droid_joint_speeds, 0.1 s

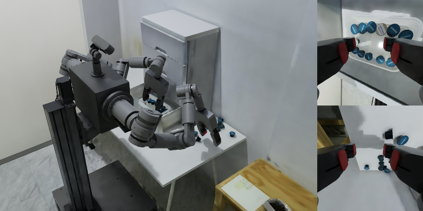R joints 150 -93 47 79 24 -109 46, 582 -279 62, 37 -1 -93, 2 100 0, 106. L joints -150 -113 149 -52 -28 116 -70, 494 240 79, 6 32 -95, 18 -94 -30, 106. Camera -550 -1267 1316, 49 67 -56, 81 -59 0

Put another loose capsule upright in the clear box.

[0.30, -0.64, 0.09, -0.55, -0.16, -0.41, 0.69, 0.00, -0.05, 0.02, -0.05, -0.10, -0.01, 0.12, 0.01, 0.00]
